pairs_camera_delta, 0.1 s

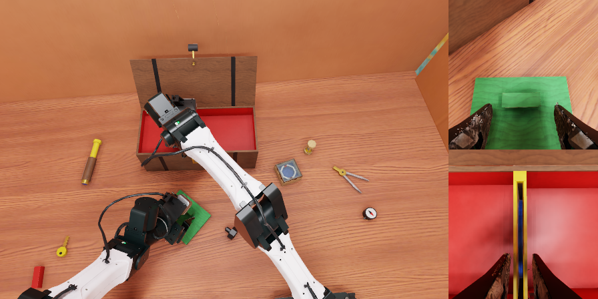R -104 -44 869, 0 -4 100, 100 -2 0, 20. L -121 186 871, 48 -18 86, 76 58 -30, 67. Camera 909, -1 -43 -90

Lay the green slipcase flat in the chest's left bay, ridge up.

R: position x=+0 y=+0 z=+0 grip=+1 | L: position x=+2 y=-2 z=+11 rotation rx=-0.3 ry=-0.8 rz=-0.5 grip=+1
